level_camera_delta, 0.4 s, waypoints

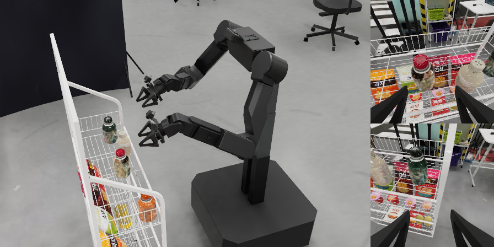R -216 1089 1773, -76 43 -48, -54 -2 84, 57. L -184 1057 1429, -90 42 -14, -15 0 99, 66. Base. Camera 1218, 0 56 83, 100 0 0

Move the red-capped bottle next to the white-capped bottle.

R511499514499497501501 L488501484500498500502 B500500500
